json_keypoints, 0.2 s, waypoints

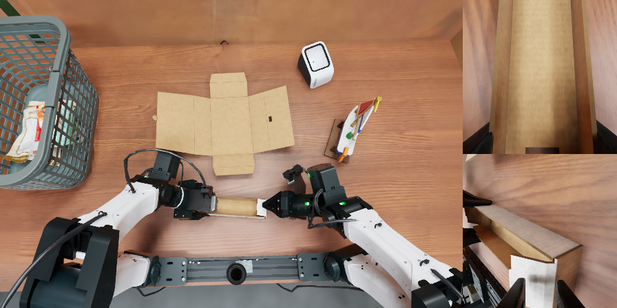R 160 -77 46, 9 76 -64, -4 -64 -77, 21. L 173 101 14, -6 -62 -78, -100 9 1, 53. Camera 60 30 793, 33 -1 -95, -3 -100 0
{"right": {"points": [150.2, -168.7, 122.6, 161.2, -64.2, 61.2, 159.7, -90.2, 30.1]}, "left": {"points": [180.0, 175.3, 108.4, 136.3, 104.6, 14.4, 208.8, 97.9, 14.0]}}

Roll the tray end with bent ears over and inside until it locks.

{"right": {"points": [149.2, -160.5, 125.0, 159.8, -61.7, 54.7, 157.3, -91.2, 25.2]}, "left": {"points": [177.9, 176.5, 105.5, 135.6, 108.3, 9.7, 205.4, 101.8, 9.1]}}
